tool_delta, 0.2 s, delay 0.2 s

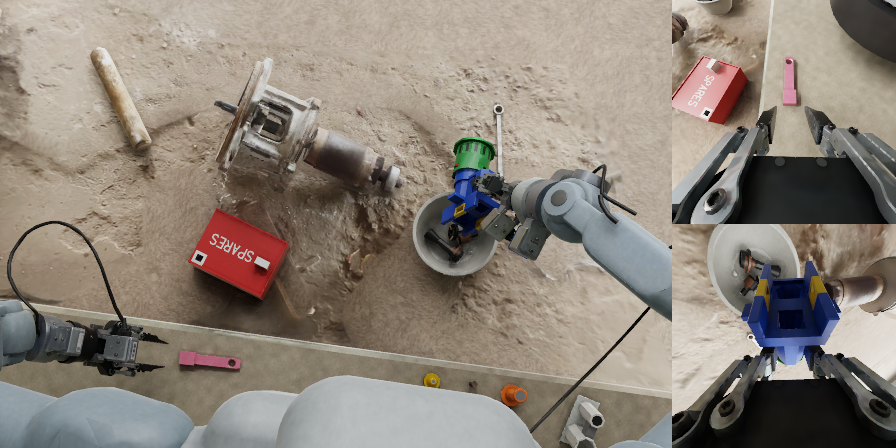R 268 1379 366, -30 88 37, -82 -44 36, 34. L -312 1396 60, 65 75 -8, -11 -1 -99, 39. Camera 1551, 0 98 21, 100 0 0

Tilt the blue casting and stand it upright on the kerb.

R500528503536496456466 L500500500500500500501
